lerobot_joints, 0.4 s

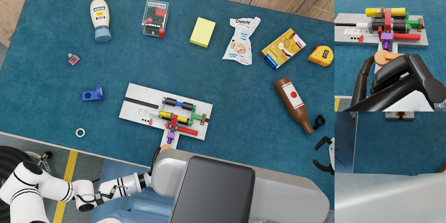R joints 3 -39 25 -105 -86 39 20, 335 -420 191, 4 57 -82, 100 -6 1, 27, tips -31 80 135, -35 122 134, -30 80 72, -46 83 67, -64 89 60. L joints -27 -113 4 -79 113 56 116, 265 8 61, 80 0 -60, 0 -100 -1, 66, tips 36 62 138, 39 141 136, 32 81 71, 49 85 65, 65 90 57. Camera 194 1 1125, 19 4 -98, 20 -98 0
{"right_j1.pos": 3.4, "right_j2.pos": -39.4, "right_j3.pos": 25.4, "right_j4.pos": -105.0, "right_j5.pos": -85.7, "right_j6.pos": 38.6, "right_j7.pos": 20.0, "right_grip.pos": 28, "right_thumb_x.pos": -30.7, "right_thumb_y.pos": 80.3, "right_thumb_z.pos": 134.5, "right_index_x.pos": -35.1, "right_index_y.pos": 122.0, "right_index_z.pos": 133.7, "right_middle_x.pos": -29.5, "right_middle_y.pos": 80.0, "right_middle_z.pos": 72.2, "right_ring_x.pos": -46.4, "right_ring_y.pos": 83.4, "right_ring_z.pos": 66.5, "right_little_x.pos": -63.7, "right_little_y.pos": 88.9, "right_little_z.pos": 60.0, "left_j1.pos": -27.2, "left_j2.pos": -112.9, "left_j3.pos": 3.6, "left_j4.pos": -79.1, "left_j5.pos": 112.6, "left_j6.pos": 56.5, "left_j7.pos": 116.0, "left_grip.pos": 68, "left_thumb_x.pos": 35.6, "left_thumb_y.pos": 61.6, "left_thumb_z.pos": 138.1, "left_index_x.pos": 39.0, "left_index_y.pos": 141.2, "left_index_z.pos": 135.6, "left_middle_x.pos": 32.0, "left_middle_y.pos": 80.5, "left_middle_z.pos": 71.3, "left_ring_x.pos": 49.2, "left_ring_y.pos": 85.4, "left_ring_z.pos": 65.3, "left_little_x.pos": 65.4, "left_little_y.pos": 90.0, "left_little_z.pos": 57.3}

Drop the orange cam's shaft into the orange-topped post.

{"right_j1.pos": 3.4, "right_j2.pos": -39.4, "right_j3.pos": 25.4, "right_j4.pos": -105.0, "right_j5.pos": -85.7, "right_j6.pos": 38.6, "right_j7.pos": 20.0, "right_grip.pos": 32, "right_thumb_x.pos": -30.7, "right_thumb_y.pos": 80.7, "right_thumb_z.pos": 134.4, "right_index_x.pos": -35.1, "right_index_y.pos": 121.7, "right_index_z.pos": 133.6, "right_middle_x.pos": -29.5, "right_middle_y.pos": 80.0, "right_middle_z.pos": 72.2, "right_ring_x.pos": -46.4, "right_ring_y.pos": 83.4, "right_ring_z.pos": 66.5, "right_little_x.pos": -63.7, "right_little_y.pos": 88.9, "right_little_z.pos": 60.0, "left_j1.pos": -27.3, "left_j2.pos": -113.1, "left_j3.pos": 3.7, "left_j4.pos": -78.4, "left_j5.pos": 113.2, "left_j6.pos": 56.9, "left_j7.pos": 115.4, "left_grip.pos": 82, "left_thumb_x.pos": 35.7, "left_thumb_y.pos": 59.8, "left_thumb_z.pos": 138.3, "left_index_x.pos": 38.8, "left_index_y.pos": 143.2, "left_index_z.pos": 135.7, "left_middle_x.pos": 32.0, "left_middle_y.pos": 80.5, "left_middle_z.pos": 71.3, "left_ring_x.pos": 49.1, "left_ring_y.pos": 85.4, "left_ring_z.pos": 65.2, "left_little_x.pos": 65.4, "left_little_y.pos": 90.0, "left_little_z.pos": 57.3}
